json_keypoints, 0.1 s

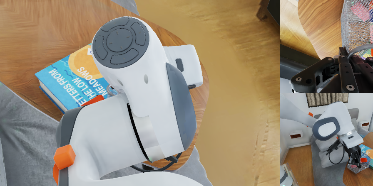R 412 -438 111, 15 -40 -90, 98 18 8, 3. Camera 119 -84 760, 42 -43 -80, -71 -70 0
{"arm": {"points": [394.0, -389.5, 219.7, 400.9, -440.0, 110.4, 423.4, -435.8, 112.3]}}

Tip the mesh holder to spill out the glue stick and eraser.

{"arm": {"points": [398.9, -407.3, 241.9, 405.4, -434.7, 124.8, 425.2, -432.7, 127.1]}}
